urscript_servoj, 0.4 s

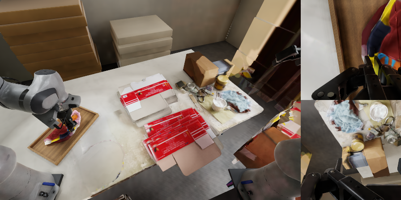R joints -4 -63 -8 -160 -4 126 -10, 347 -532 399, 47 1 -88, -2 100 0, 87. L joints -3 -4 -11 -169 -1 154 19, 275 416 41, -17 6 -98, 55 84 -4, 9. Camera -119 -8 720, 66 -1 -75, -1 -100 0
servoj([-0.0651, -1.1025, -0.1353, -2.7971, -0.0652, 2.1946, -0.1664]) # right
rq_move(2) # right
servoj([-0.0535, -0.0746, -0.1863, -2.9422, -0.0125, 2.6908, 0.3297]) # left
rq_move(228) # left

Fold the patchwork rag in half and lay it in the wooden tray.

servoj([-0.0784, -0.0699, -0.1861, -2.9569, -0.0022, 2.7194, 0.2908]) # left
rq_move(254) # left
